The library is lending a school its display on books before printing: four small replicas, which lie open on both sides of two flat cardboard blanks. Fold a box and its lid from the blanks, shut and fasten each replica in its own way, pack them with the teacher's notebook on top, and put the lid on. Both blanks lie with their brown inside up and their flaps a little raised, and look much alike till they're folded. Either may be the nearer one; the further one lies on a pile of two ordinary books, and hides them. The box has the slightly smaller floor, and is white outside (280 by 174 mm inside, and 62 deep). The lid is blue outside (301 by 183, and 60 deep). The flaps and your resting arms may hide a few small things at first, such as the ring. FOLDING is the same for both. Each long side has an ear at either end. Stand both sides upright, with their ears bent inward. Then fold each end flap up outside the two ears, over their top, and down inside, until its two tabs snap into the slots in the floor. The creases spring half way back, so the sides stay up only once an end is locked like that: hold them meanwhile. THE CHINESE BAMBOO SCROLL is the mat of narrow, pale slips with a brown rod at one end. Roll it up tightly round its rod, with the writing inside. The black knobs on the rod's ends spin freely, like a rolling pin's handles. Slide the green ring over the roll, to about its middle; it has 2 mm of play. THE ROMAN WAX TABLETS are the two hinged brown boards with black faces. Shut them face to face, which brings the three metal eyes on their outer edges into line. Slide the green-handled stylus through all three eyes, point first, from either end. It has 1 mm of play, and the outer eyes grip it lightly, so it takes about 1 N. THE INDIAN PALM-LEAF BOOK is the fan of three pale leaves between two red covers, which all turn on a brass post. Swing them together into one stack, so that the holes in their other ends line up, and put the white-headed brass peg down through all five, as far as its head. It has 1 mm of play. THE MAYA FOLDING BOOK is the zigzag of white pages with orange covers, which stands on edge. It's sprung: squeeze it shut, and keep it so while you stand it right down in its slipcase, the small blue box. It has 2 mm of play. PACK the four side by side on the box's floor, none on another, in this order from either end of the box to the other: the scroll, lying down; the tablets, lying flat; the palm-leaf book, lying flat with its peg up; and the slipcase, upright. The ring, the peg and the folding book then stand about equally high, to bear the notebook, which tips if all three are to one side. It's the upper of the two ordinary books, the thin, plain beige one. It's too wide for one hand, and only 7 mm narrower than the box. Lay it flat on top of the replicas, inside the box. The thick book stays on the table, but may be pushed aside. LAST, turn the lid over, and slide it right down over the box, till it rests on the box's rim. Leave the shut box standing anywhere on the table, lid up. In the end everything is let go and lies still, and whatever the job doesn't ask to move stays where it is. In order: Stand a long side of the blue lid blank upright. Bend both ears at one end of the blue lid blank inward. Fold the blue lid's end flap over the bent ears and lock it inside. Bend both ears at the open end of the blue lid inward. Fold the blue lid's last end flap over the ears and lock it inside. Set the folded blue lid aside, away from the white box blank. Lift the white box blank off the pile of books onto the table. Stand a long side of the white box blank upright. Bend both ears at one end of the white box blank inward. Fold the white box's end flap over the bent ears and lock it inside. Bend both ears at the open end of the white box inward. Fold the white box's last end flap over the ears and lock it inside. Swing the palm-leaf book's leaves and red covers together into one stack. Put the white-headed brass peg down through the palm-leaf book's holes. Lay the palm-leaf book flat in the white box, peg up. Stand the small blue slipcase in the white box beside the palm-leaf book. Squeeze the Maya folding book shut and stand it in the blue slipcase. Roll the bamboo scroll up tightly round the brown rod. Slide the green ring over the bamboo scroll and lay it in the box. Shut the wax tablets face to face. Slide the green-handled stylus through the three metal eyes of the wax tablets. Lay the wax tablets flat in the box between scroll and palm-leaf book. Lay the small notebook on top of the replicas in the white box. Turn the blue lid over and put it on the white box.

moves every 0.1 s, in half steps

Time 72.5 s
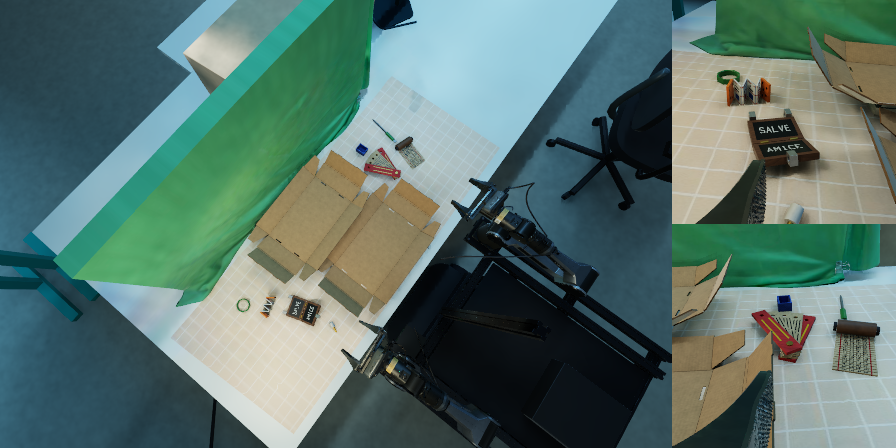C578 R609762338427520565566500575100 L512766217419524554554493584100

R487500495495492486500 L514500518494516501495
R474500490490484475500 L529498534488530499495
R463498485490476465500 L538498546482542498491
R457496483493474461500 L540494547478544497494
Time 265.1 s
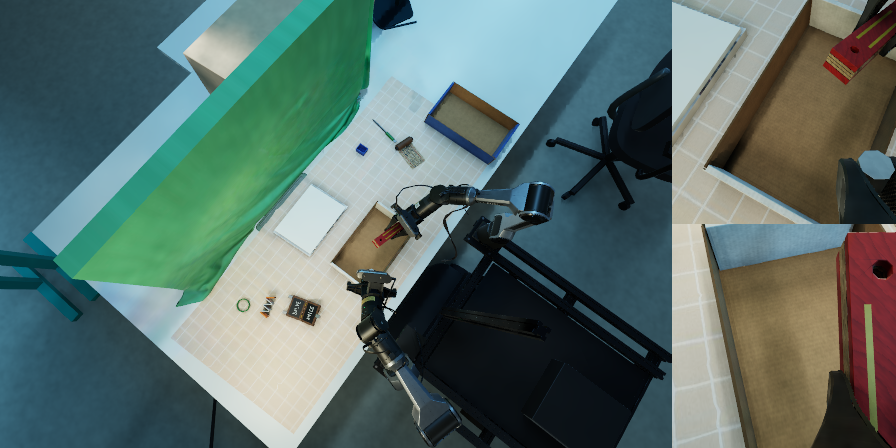C578 R547775302438566458441495580030 L529749268509575565598503483015

R496496489492496500490 L526474570519526507490
R496496489492496500490 L531474575521528507490
R498498489492496500490 L528476571519524507490
R498498489492498500490 L531482575519524507490
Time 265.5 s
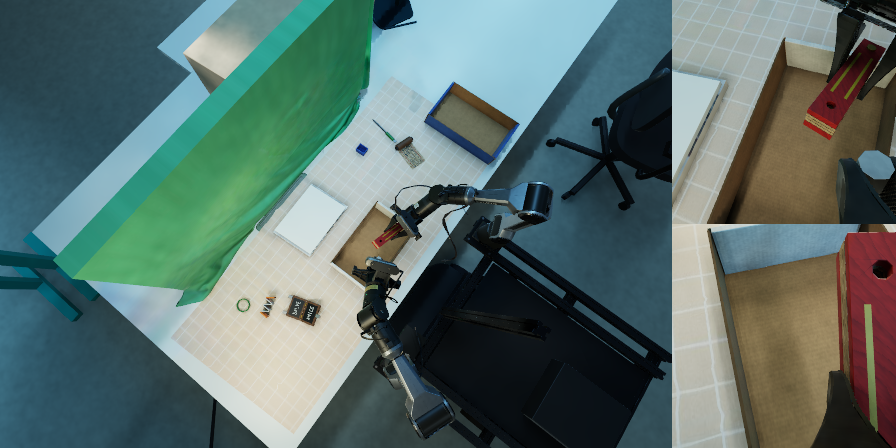C578 R547775301438566456439496580030 L533747276516571569595508470015

R499498496 L532488580517526506490
L534490582517526506490
L528500572512520503490
L522510561506514499490
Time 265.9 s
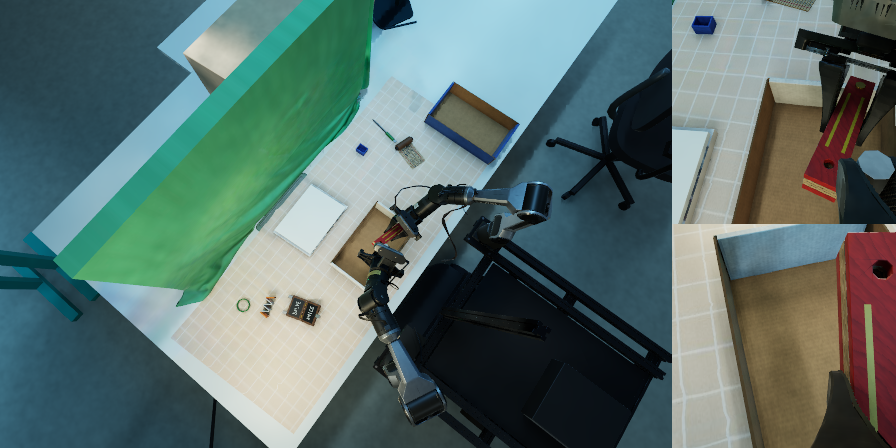C578 R546775300439564454439498579030 L539747287525567570589513456015

L517514549502508499490
L513512542500506498490
L510508537
L506506534502502499490
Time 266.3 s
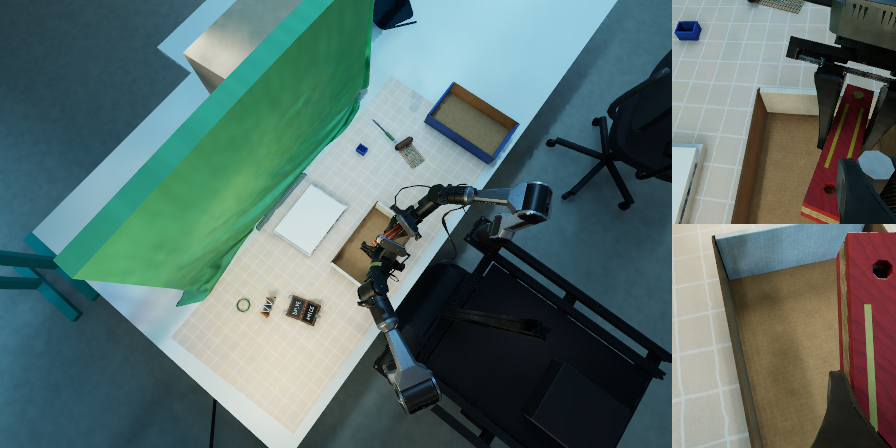C578 R546775300438564455439498579030 L542750292529568568587512452015

L505506530502502499490
L505504530
L506504528502502499490
L508502529500502498490
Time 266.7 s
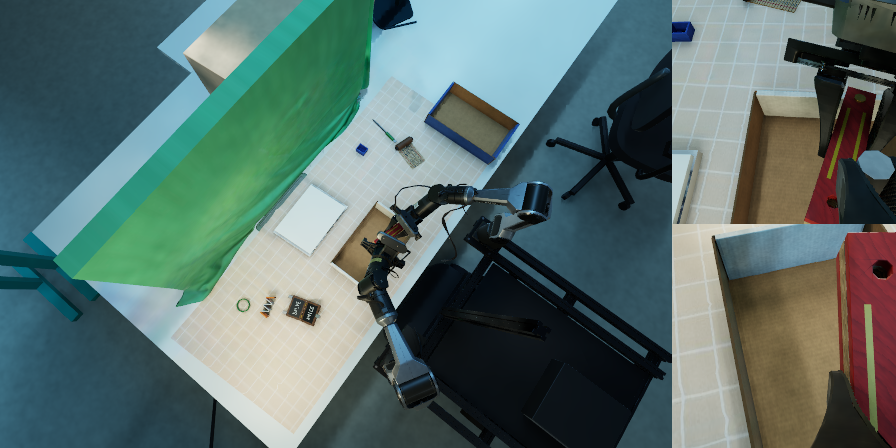C578 R546775300438564455439498579030 L542752294530568566586511450015

L504500526
L504498519
L501498513
L502498511
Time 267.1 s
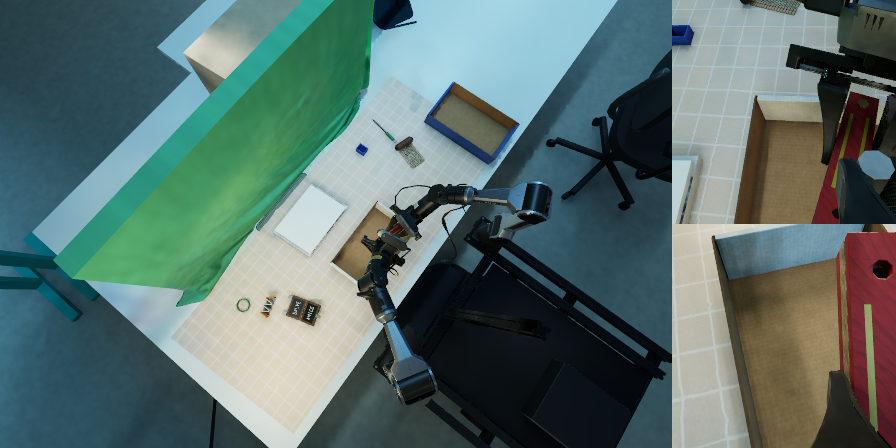C578 R546775300438564455439498579030 L543752296530568566585511449015

L502498511
L502498511
L502498511
L501500506
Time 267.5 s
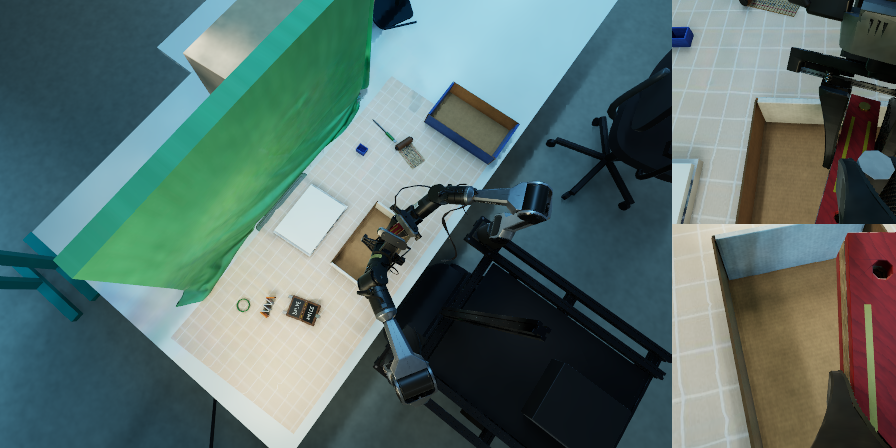C578 R546775300438564455439498579030 L543752297531568566585511449015

L501498504
hold
hold
hold
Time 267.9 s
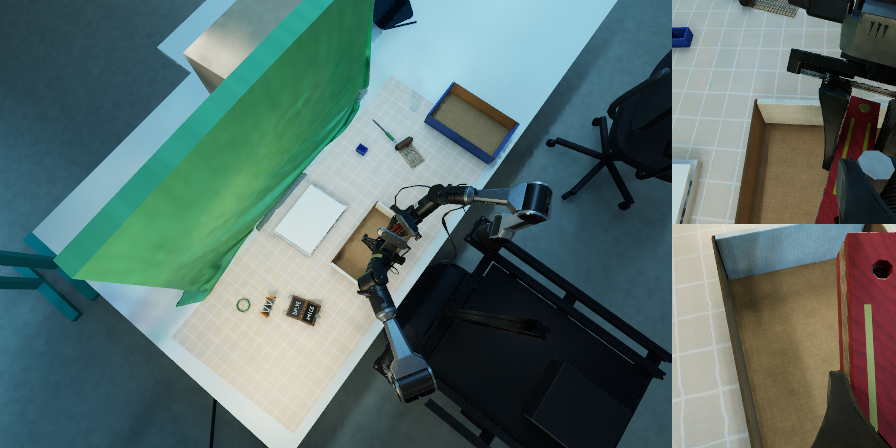C578 R546775300438564455439498579030 L543752297531568566585511449015

hold
hold
hold
L498510501
L496518501
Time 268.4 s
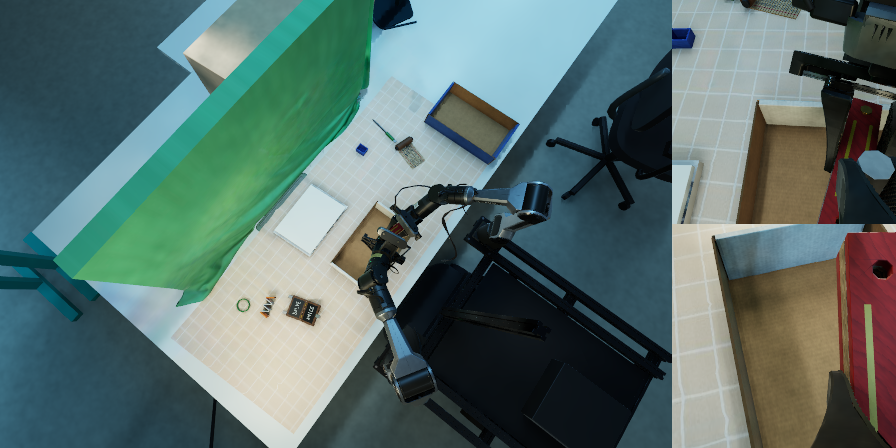C578 R546775300438564455439498579030 L543752298531568567586511450015

L496522499
L497522495
L495524495
L493526494496500499490
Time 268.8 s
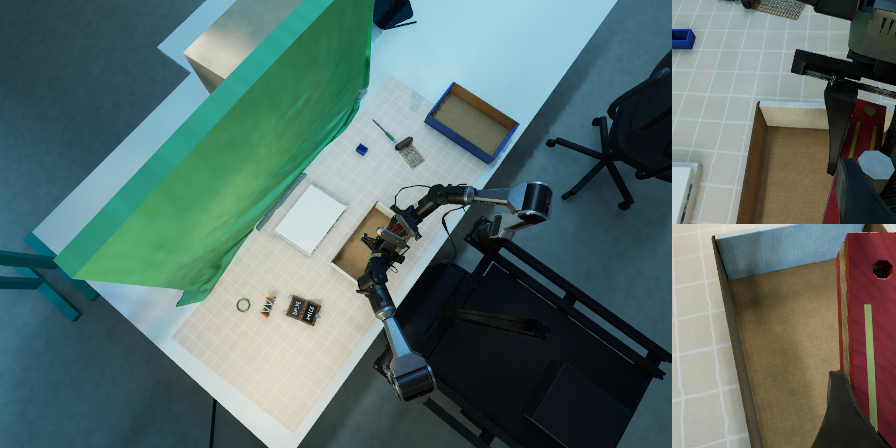C578 R546775300438564455439498579030 L543753298531567568586511450015

L493528494
L493530494
L494524492
L496518493
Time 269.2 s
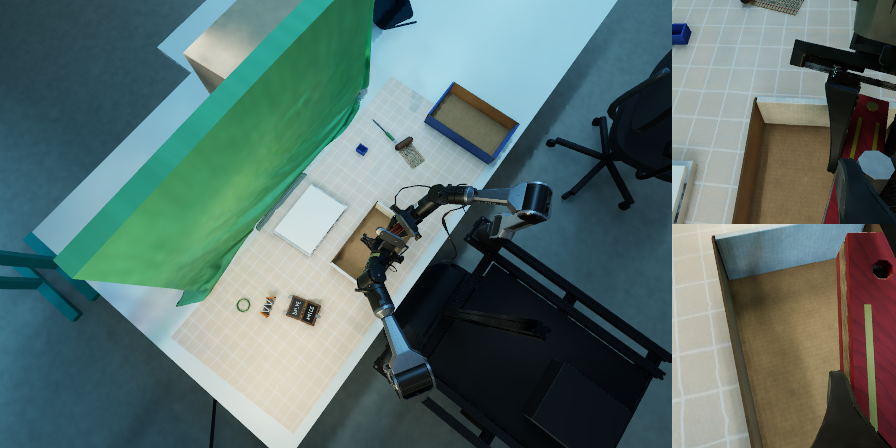C578 R546775300438564455439498579030 L543756298531567567586510450015

L496514493
L496512493
L496512493
L496512493
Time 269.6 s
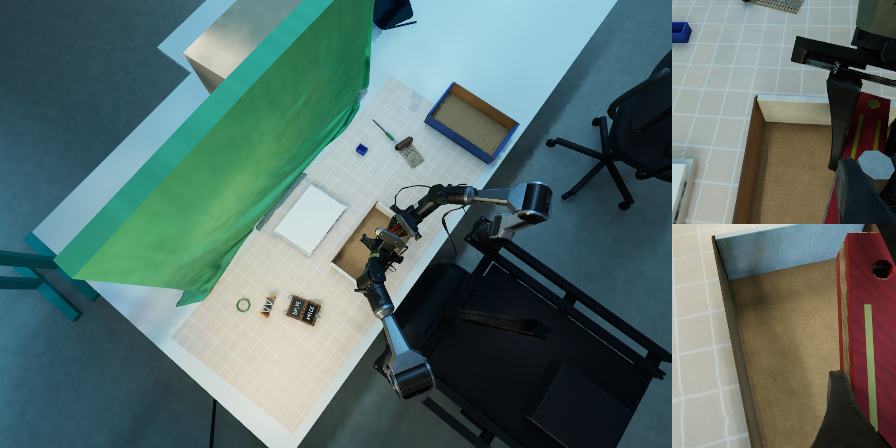C578 R546775300438564455439498579030 L543757298531567567586510450015

L498510493
L499506496
hold
hold
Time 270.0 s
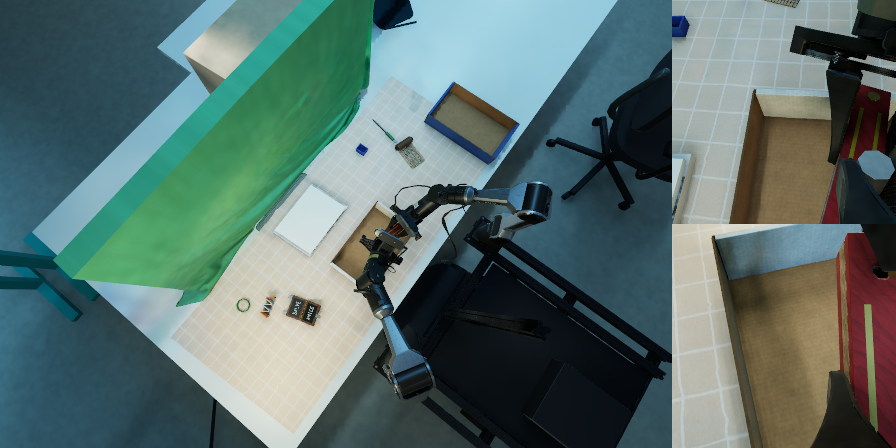C578 R546775300438564455439498579030 L542758297531568566586510450015

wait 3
L498498500498500500490
L496498499
L495496497
L495496497496500499490
L497496497
L499496498
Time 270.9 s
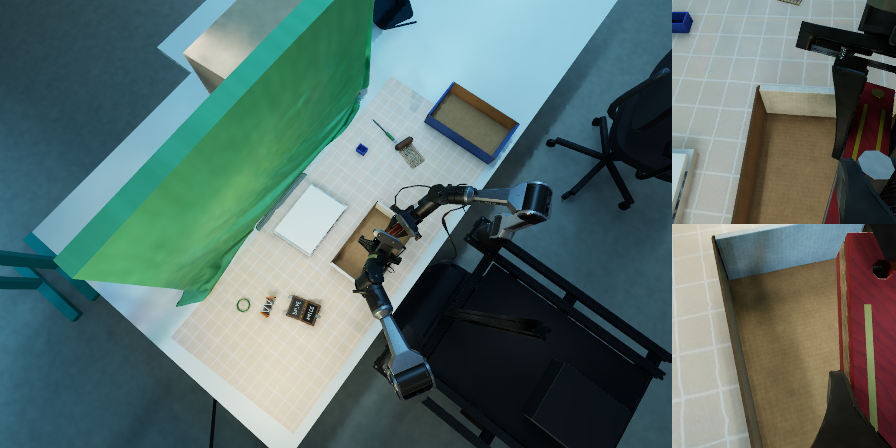C578 R546775300438564455439498579030 L541758297530568566587509451015

hold
hold
hold
hold
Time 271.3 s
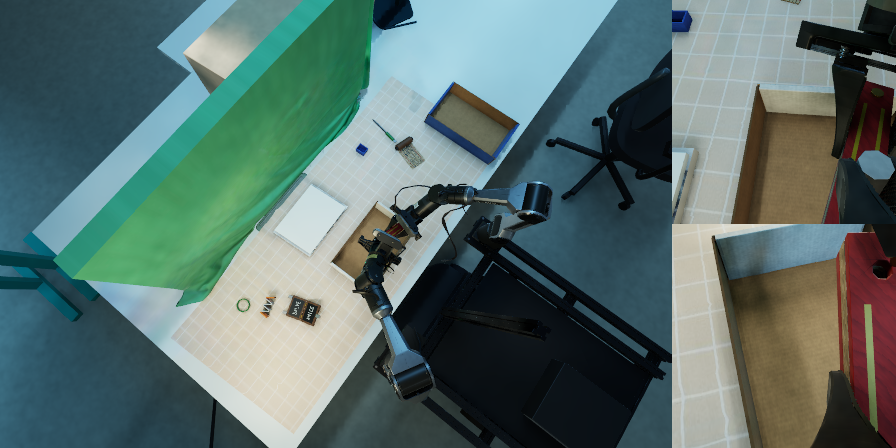C578 R546775300438564455439498579030 L541757297531569566586509450015

hold
hold
hold
hold
hold
hold
L499500498
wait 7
L501500496
L499500496500500498490
